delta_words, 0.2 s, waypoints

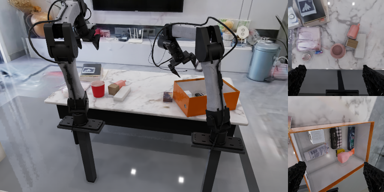R 224 411 1010, 51 84 18, 84 -53 11, 94. L -291 297 1063, 8 90 43, 98 1 -20, 94. Camera 602, 0 49 87, 100 0 0

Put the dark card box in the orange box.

R left 26 down 3 away 7 tipnear 7 ccw 13 tipleft 2 open 1 L right 0
